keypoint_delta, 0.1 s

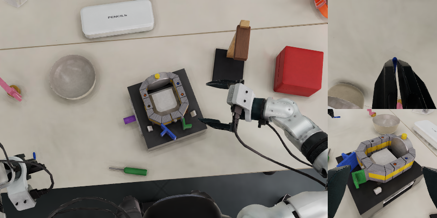R 100 786 210, -92 32 22, 24 1 97, 82. L -324 883 75, 11 97 22, -95 16 -28, 5. Camera 938, 0 97 24, 100 0 0

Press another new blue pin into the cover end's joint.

R500500500499501496501501504 L524478531558495478543489486
